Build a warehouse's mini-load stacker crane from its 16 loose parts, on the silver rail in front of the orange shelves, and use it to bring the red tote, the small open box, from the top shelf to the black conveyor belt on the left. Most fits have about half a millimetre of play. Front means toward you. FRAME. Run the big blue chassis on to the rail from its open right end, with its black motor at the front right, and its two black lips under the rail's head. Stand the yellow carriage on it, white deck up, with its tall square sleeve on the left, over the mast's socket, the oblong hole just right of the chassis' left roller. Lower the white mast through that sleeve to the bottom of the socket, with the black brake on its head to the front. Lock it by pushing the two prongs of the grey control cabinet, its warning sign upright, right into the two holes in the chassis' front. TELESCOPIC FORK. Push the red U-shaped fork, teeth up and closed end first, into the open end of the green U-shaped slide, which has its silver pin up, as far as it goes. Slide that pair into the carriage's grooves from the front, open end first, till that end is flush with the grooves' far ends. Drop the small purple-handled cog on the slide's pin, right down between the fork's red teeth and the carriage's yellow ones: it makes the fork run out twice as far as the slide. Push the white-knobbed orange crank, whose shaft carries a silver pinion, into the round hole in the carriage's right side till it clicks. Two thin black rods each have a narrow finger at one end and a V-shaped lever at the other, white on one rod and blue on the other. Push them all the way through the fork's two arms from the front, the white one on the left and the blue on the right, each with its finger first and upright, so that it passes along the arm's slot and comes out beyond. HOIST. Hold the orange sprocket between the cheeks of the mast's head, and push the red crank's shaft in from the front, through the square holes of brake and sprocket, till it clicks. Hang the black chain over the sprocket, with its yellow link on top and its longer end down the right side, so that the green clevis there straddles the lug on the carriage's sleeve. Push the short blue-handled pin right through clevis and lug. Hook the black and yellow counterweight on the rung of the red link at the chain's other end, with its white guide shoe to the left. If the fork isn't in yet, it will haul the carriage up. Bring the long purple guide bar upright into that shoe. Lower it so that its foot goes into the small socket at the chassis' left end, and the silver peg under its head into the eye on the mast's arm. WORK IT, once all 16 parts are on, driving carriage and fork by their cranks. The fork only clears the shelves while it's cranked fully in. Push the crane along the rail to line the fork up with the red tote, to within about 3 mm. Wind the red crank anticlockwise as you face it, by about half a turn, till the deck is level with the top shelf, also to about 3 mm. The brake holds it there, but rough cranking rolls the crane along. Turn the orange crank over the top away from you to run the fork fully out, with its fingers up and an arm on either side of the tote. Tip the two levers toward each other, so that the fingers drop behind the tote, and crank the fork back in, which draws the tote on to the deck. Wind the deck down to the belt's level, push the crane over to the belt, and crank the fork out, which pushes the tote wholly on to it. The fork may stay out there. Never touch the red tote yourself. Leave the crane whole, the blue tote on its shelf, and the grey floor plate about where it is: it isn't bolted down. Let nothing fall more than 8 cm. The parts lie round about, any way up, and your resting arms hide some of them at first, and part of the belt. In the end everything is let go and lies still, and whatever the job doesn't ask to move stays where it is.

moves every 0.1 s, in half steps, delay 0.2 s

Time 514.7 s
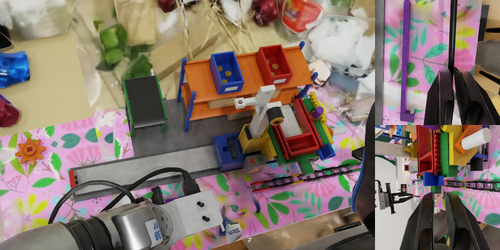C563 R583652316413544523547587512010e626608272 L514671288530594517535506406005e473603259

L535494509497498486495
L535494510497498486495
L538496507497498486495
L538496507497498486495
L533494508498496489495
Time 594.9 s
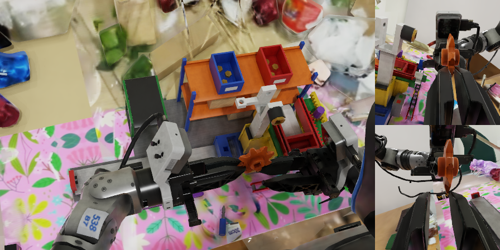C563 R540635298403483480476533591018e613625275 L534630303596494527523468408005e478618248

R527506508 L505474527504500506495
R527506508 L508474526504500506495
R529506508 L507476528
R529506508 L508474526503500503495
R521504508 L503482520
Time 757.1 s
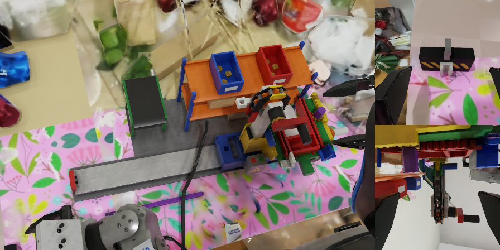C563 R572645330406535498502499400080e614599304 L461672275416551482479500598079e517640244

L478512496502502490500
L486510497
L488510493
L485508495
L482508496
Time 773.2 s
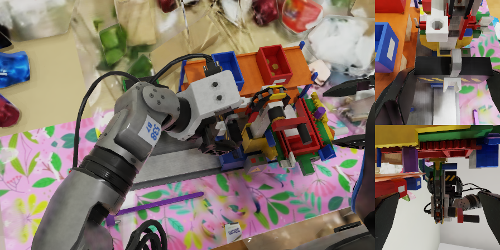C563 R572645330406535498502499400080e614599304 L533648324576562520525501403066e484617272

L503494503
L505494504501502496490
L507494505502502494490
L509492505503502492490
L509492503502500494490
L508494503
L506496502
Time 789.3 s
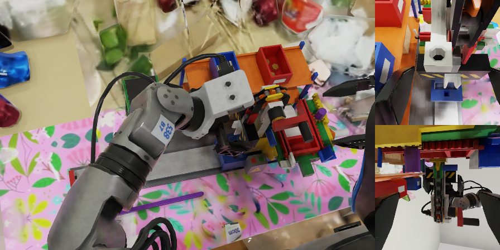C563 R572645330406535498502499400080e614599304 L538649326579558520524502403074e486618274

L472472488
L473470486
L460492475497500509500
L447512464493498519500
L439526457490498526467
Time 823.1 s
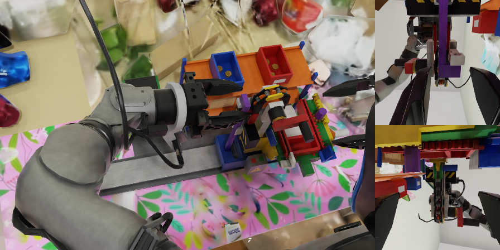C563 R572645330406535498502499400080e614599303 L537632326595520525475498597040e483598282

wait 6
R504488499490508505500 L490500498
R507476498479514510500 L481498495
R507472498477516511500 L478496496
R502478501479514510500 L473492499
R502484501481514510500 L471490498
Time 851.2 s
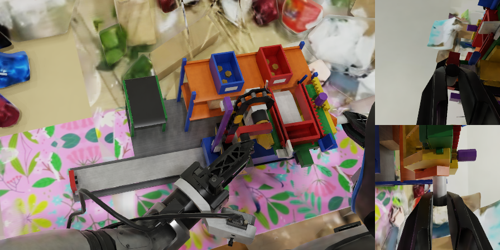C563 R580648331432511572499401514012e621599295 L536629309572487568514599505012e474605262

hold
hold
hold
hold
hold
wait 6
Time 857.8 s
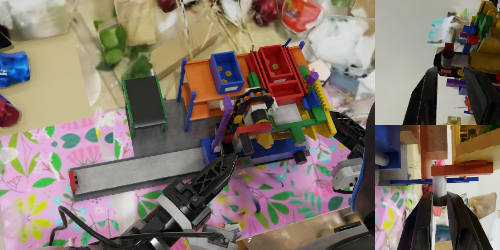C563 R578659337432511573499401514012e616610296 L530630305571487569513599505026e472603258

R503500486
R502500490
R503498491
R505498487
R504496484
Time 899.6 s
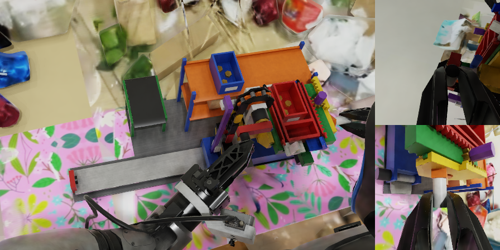C563 R579650330428556541485430570012e624586292 L536628310569477568526596507012e475609264

R499510502 L506480502
R499510502 L508480503
R499510502 L509480503
R499510502 L512482502
R499510502 L514484503
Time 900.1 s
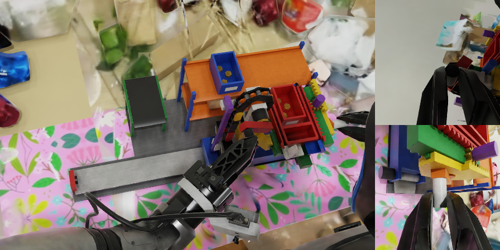C563 R579652330428557541485430570012e624588293 L537625310569477568526596507012e475607263

R499510502 L514486503
R499510502 L516486504
R499510504 L518488504
R499510502 L518490504
R499510502 L519492505
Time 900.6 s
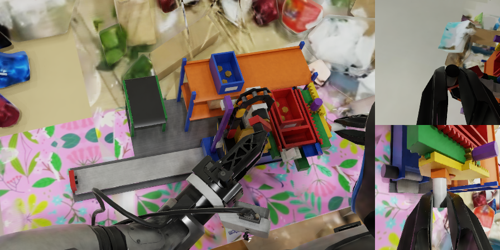C563 R579655330428557541485430570012e623590293 L540622311569476568526596507012e475608265

R499508502 L519494505
R499510502 L519498505
R499508504 L518500504
R499504502 L511500504
R499504502 L509502503
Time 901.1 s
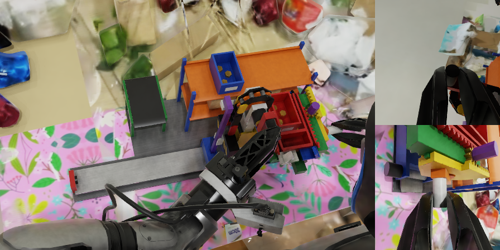C563 R579658330428557541484430570012e623592294 L544621311569476568526596507012e477609267

R499504502 L511502504
R499504502 L511502504
R499502502 L509504503
R499504502 L508504503
R499504502 L509506503
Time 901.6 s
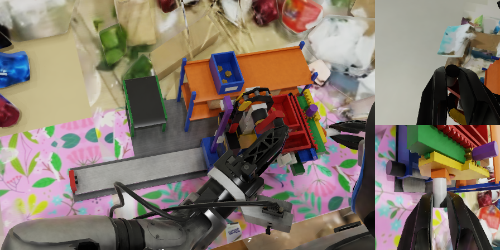C563 R579659330428557541484430570012e622594294 L546622312569476568526596507012e478611268

L508504503
R499502502 L506506502
R499502502 L506506502
R499504502 L508508503
L506506502
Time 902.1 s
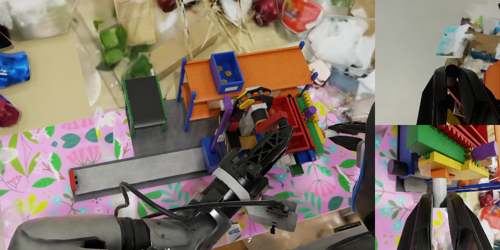C563 R579661330428557541484430570012e622595294 L548623313569476568526596507012e480613269

R499502502 L506506502
R499502502 L506508502
R499502502 L506508502
R499502502 L506508502
R499502502 L504508501
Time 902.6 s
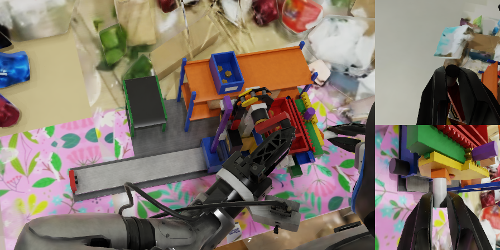C563 R579662330428557541484430570012e622596295 L549624313569476568526596507012e481614270

L504504501
hold
R499496502
R499496502
hold
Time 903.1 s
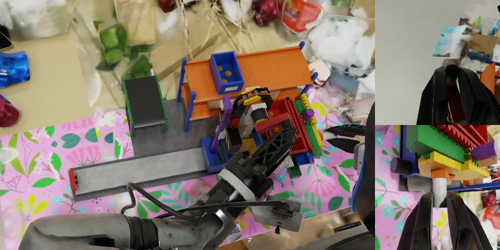C563 R579663330428557541485430570012e622597295 L550625313569477568526596507012e481615270

hold
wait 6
L500500500500500500515
L500500500500500500515
L501500498500502500509
hold
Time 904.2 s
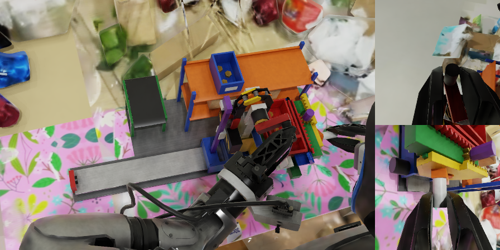C563 R579662330428556541485430570012e622597295 L550625313569477569526596507025e481615270

hold
hold
hold
hold
hold
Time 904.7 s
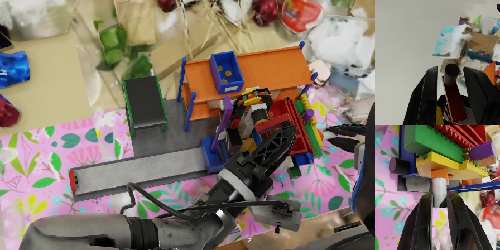C563 R579662330428556541485430570012e622597295 L550625313569477568526596507025e481615270

hold
L491502490
L483506483
L486504484
L490504479
L487504478
L480508474
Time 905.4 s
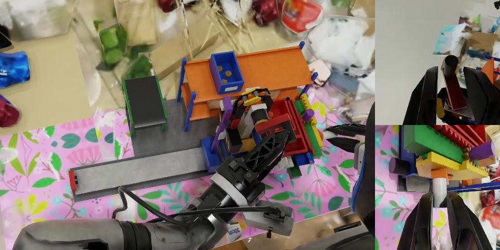C563 R579662330428556541485430570012e622597295 L547626311569477568525597508025e480614268

L488504481
L486502484501500492500
L479498486505498487500
L471500485507498486500
L469502487507498486500
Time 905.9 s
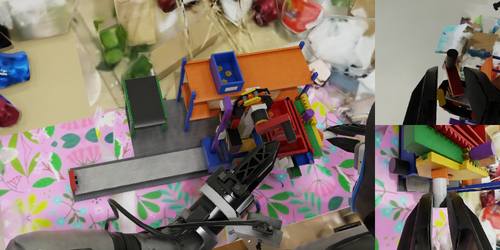C563 R579662330428556541485430570012e622597295 L543626308568473568528595510025e478613265

L473502486507498488500
L471502485506496489500
L469502487505496491500
L469502487505496491500
L469502487505496491500
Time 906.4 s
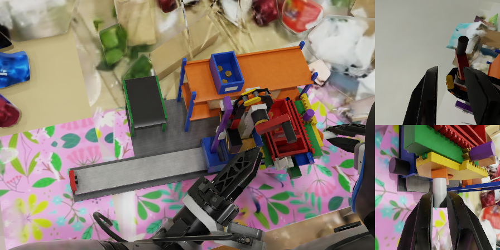C563 R579662330428556541485430570012e622597295 L536625305564462567536592517025e477613262

L468504484505496491500
L467504486507496492500
L474504489505496493500e498506476
L474504489502496494514e496504471
L472500490503496497514
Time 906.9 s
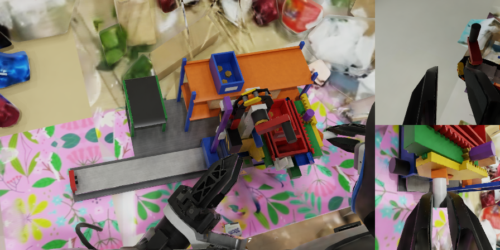C563 R579662330428556541485430570013e622597295 L530625302559455567542588523025e476612260

L469496491507496498507
L468500488505494498500
L466502488503494497500
L466504488503494499500e496498471
L466504488503494499500e496500469
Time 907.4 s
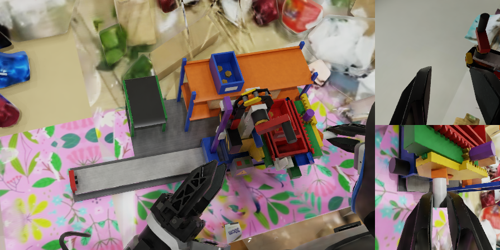C563 R579662330428556541485430570013e622597295 L523625300556450566543586529038e475611255

R498500499 L466500488503494499500
R496500499 L467496490502494501500
R494500498 L466500488499494502500
R492500499 L466502488499494502500
R492500497 L466504488497492501500e498494470
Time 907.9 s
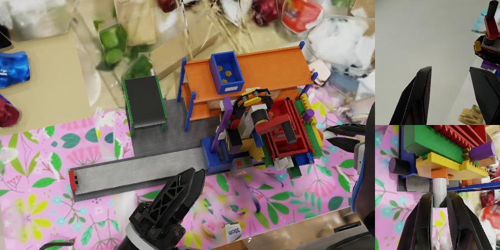C563 R579662330428556541485430569013e622597295 L516624297554449567542585532038e474610250

R491500497 L466502488499492502500
R489500496 L465498490501494503500
R485500495 L465498491501494504500
R481500493 L463498491498494506500
R479500492 L464498493496494505500
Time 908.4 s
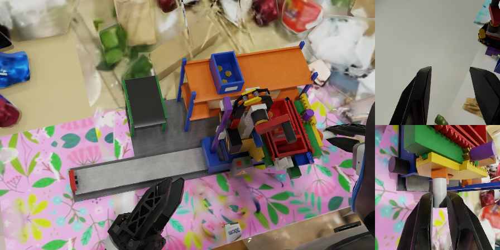C563 R579662330429557542484429569012e622597295 L509625294551450570539586533038e474608244

R477500492 L465498491496494505500
R477500492 L465498491496492505500
R477500492 L463498491495492507500
R477500492 L462498493495492507500
R475498493 L463498491494494506500
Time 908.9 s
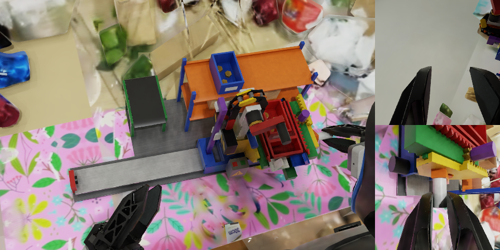C563 R577663329430557542484429569012e622597295 L502625292550454574535588531038e474606238

R473498492496498505500 L463500491492492505500
R472498490496498505500 L461498490492492505500
R471498492496498505500 L461498490492492505500
R469498491 L461498490492492505500
R469498491 L462498493492492505500
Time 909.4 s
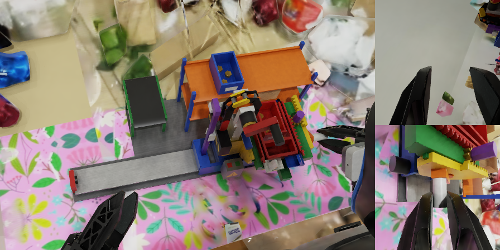C563 R574663329430558542483430569012e621597295 L495625289548460578531591527038e475603233

R471498492 L462498493492492505500
R471498492 L463500491490492505500
R471496492 L463500491489492507500
R469496491 L461500490487492506500
R469496491 L461500490488490504500
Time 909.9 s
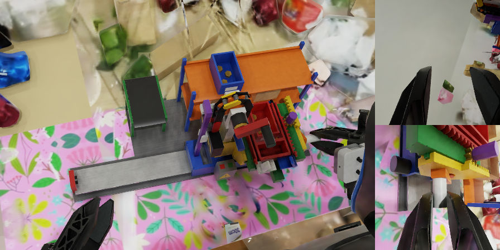C563 R571663328430558542483430569012e621597296 L489624287546467583527594522038e475600230

R467496490 L460500488488490504500
R467496492 L461498490488490504500
R461496490 L472498494492494504500
R455496488 L484498498497496503500
R454494487 L488500498e508512484
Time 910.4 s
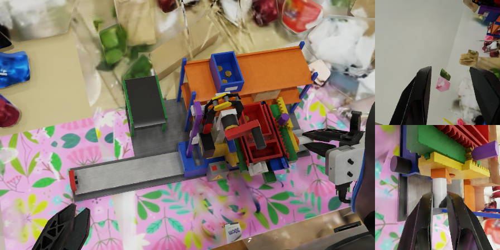C563 R568663327430558542483430569012e620598296 L483624285544475587523596516038e476598228

R452494487 L491504497e512514479
R452494487498498506500 L492504497
R452494487498498506500 L492502499
R452492487498498506500 L492502499
R452492487 L492504497e510512484
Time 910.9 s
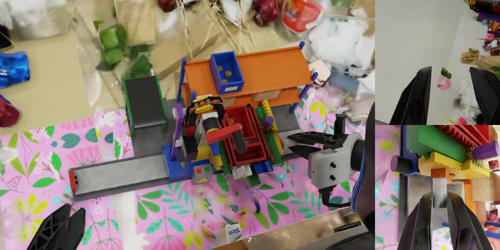C563 R561663325430558542483430570012e619601297 L482624285543475586523596517038e477600226

R454492487500498506500e492524499 L492504497e513516481
R454492487500498506500e490526498 L492502499
R453490489501498504500 L492502499
R451490489501496504500 L492502497
R450488486500496506500 L492502497e511512487
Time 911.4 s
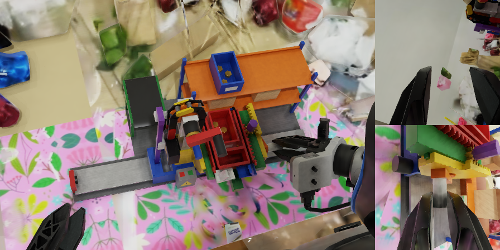C563 R554664324431559542484431571012e617605298 L482624285544475587523596516038e479602224

R450488486500496506500 L492502497e512516485
R452488487500496506500 L492502497
R450488486500496506500 L492500499
R450488486500496506500 L492500499
R452488487500496506500 L492502499
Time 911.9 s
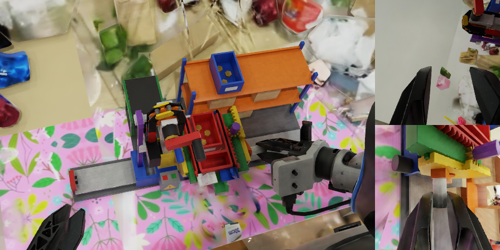C563 R547664322431559542484431570012e613609299 L482624284543476587523596516038e480604223

R452488487500496506500 L492502499e510514489
R452488487500496506500 L492502497e512516490
R454486485500496506500 L492500497
R464486487500496506500 L492500497
R466486488499496508500 L492500497
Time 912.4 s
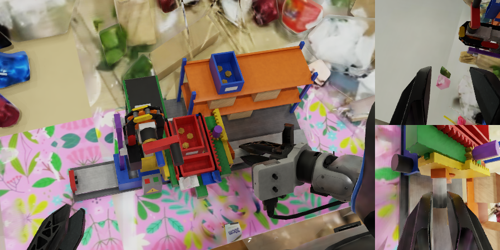C563 R540664321431559542483431570012e609613300 L482624285543475587523596516038e481606222

R462488486497496508500 L492500497
R462488488498496506500 L492500499e509510493
R464488489500496506500 L492500499e509512493
R465488490500496506500e485518495 L492500497
R472488490500496506500e489516494 L492500497
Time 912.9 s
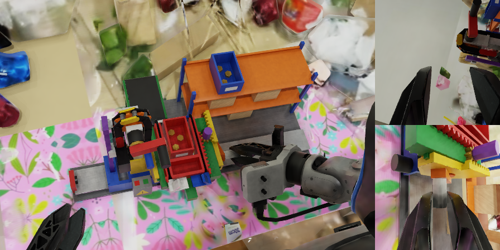C563 R536664320431559542483431570012e606615301 L482624285543475587523596516038e482607222

R473488492500496506500 L492500497
R471486492500496506500 L492500497
R471486492502498507500 L492500497
R473486492502498507500 L492500497e508508495
R472486494502496507500 L492500497e509510493
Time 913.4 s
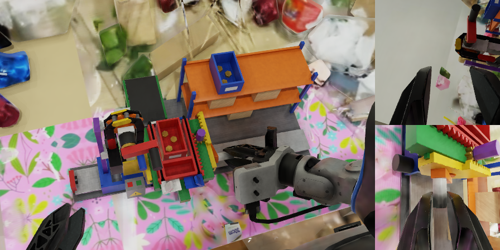C563 R534664319432560542483431571012e604617300 L482624285543476587522596516038e482609221

R472486494502496507500 L492498497
R472486494502496507500 L492498497
R473486492502496507500 L492498497
R473486492502496507500 L492500497
R471486492502496507500 L492500497
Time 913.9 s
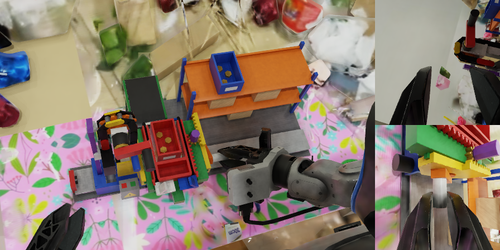C563 R532664318431560542483431571012e602619300 L482624285543476587522596516038e483610221

R473486492502496507500 L492500497
R477486494502496507500 L492498497
R481486495502496507500 L492498497e506506496
R481484495502496507500 L492498497e506506496
R481484495502496507500 L492500497
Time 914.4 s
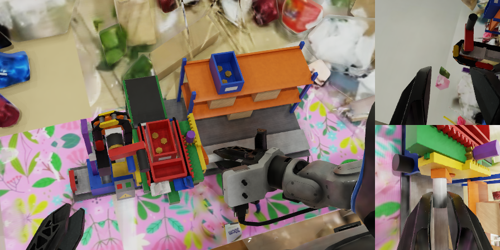C563 R531664318431559542483431571012e601619301 L482624285543476587522596515038e483610221

R483484494502496507500 L492500497
R485486495502496507500 L492500497
R487484495502496507500 L492500497
R485484495502496507500 L492498497
R484484492499496508500 L492498497
R484484492500496506500 L492498497
R482484491500496506500 L494498498
R482484491500496506500 L494498498
R483486494501496509500 L492498497
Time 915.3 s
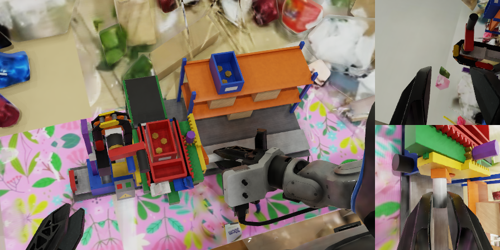C563 R531664318431559542483431571012e601619301 L482625285543476587522596515038e484611221

R482486491501496509500 L492496497
R481486493501496509500 L492496497
R483486494500496506500 L492496497
R484486492500496506500 L492496497
R484486492500496506500 L492496497
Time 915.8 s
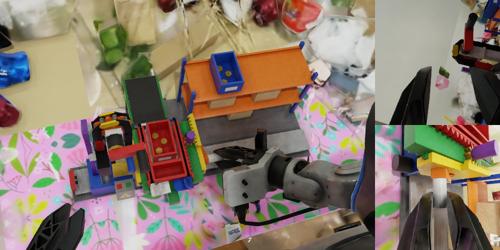C563 R531664318431559542483431571012e601619301 L482625285543477587522596515038e484611221

R482484491500496506500 L494498498
R481484493500496506500 L496498499
R483486494500496506500
R484486492501496509500
R484486492499496508500
R484486492499496508500
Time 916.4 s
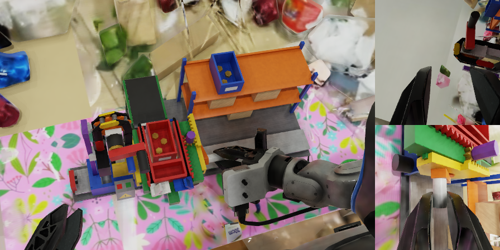C563 R531664318431560542483431570012e601619301 L481624284542476587522596515038e484611221

R482486491500496506500
R483486494500496506500
R483486494500496506500
R483486494500496506500
R483486494502496507500
R483486494502496507500
R485486495500496506500
R485488495500498506500
R484488492500496506500
R485490495500498506500 L510504508497500501488
R487492495500498506500 L519506513497502503488
R486492497500498506500 L526506516497506501493
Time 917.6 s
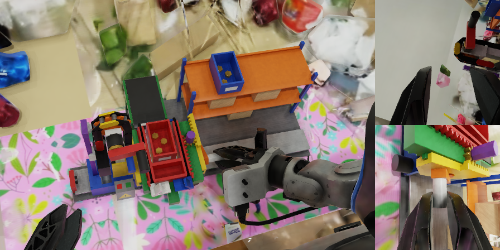C563 R530664318431559542483431570012e601619301 L481625285542477588522597514034e484611221

R486494497500498506500 L528506517497506501500
R486496497502498505500 L529508515497506501500
R486496497 L529506515497506501500
R488496498 L523504513
R491496497 L521504512498504499500
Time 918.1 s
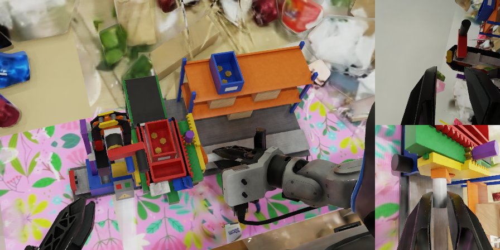C563 R530664318431559542483431570013e601619301 L486627288545481587520597511027e485612220

R491494497 L519504511500504500500
R491494497 L519504511499504502500
R491494497 L520502509
R491494497 L518502509498504499500
R491494497 L516502508
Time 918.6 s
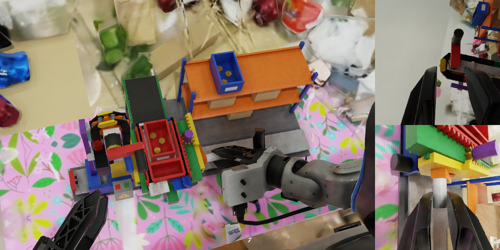C563 R530664319430559542483431570012e601619301 L489628290547484587518598509027e485612221

R491494497 L516502508
R491494497 L516500508500504500500
R492494497 L514500507
R494496498 L514500507
R496496499 L514500507500504500500
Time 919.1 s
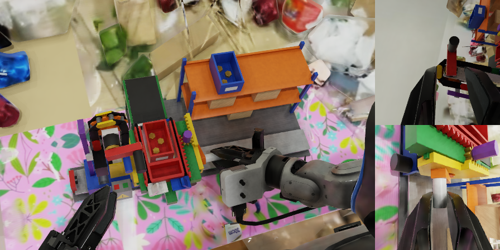C563 R529664318430558542484430570012e600620301 L492628292549486586518598507027e485613221

R496496499 L515500505
R496496499 L515502505
R496496499 L514500507500504500500
R496496499 L514500507
R496496499 L513500505
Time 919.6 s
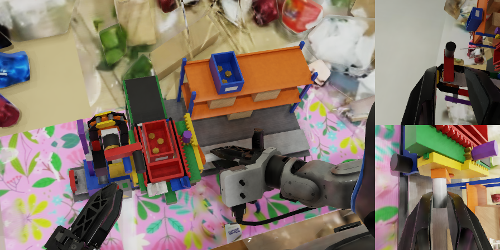C563 R529664318430558542484430570012e600620301 L493629293550487586517598505027e485613221

R496496499 L509498503
R496496499 L508498501
L506498500
R498498499 L506496500
R501498498 L506498500
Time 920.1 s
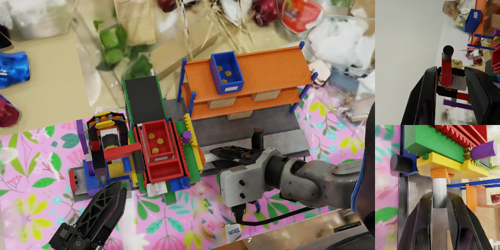C563 R529664318430558542484430570012e600620301 L494629293550487585516599505027e485614221

L506498502
R502498501 L506498502
L504498499
L504498499
L504498499
L504498501
L504498501
